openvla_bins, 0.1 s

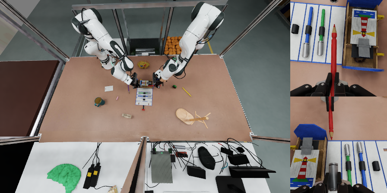R -69 -125 1010, 63 29 72, -5 94 -33, 17. L 121 -130 1000, -28 28 92, 0 -96 29, 9. Camera 1039, -2 -33 -94

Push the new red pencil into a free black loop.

128 128 128 128 128 128 0 126 128 128 128 128 127 0
